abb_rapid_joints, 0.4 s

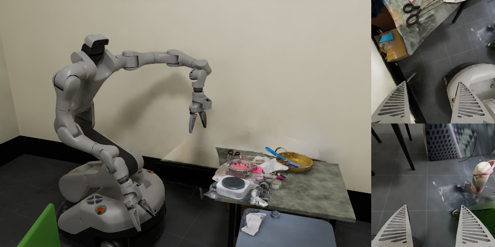R joints -68 1 -1 -102 -1 -53 0, 429 -217 -214, 51 1 -86, 1 -100 -1, 119. L joints -41 66 97 -92 -148 79 57, 453 327 121, 0 0 -100, -28 -96 0, 119. Base. Camera 1273 -1361 842, -44 83 -34, 88 47 0
T_ROB_R: MoveAbsJ [-68.0,0.7,-0.8,-101.9,-0.7,-53.3,0.2], vmax, fine, tool0;
T_ROB_R: g_MoveTo 118.9;
T_ROB_L: MoveAbsJ [-41.3,66.3,97.0,-91.8,-147.5,78.9,56.8], vmax, fine, tool0;
T_ROB_L: g_MoveTo 118.8;
Set_base [0.0,0.0,0.0];

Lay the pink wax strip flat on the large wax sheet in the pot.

T_ROB_L: g_MoveTo 118.7;
Set_base [19.9,0.8,0.0];
